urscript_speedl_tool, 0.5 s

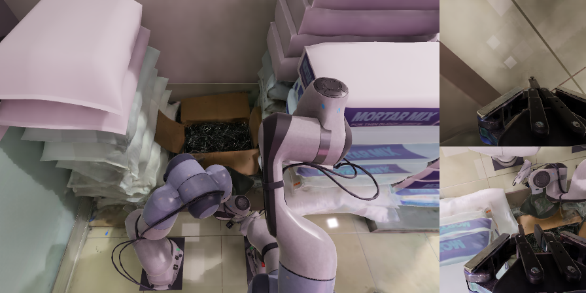R 233 658 384, 1 100 9, -99 0 15, 24. L 99 1323 349, -4 100 2, -65 -1 -76, 2. Camera 1379, 1 84 54, 100 -2 0

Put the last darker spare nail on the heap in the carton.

speedl(in_tool([0.000, 0.000, 0.000, 0.00, 0.00, 0.00]), a=5) # right
rq_move(184) # right
speedl(in_tool([-0.001, 0.000, -0.007, 0.01, 0.00, 0.00]), a=5) # left
rq_move(254) # left
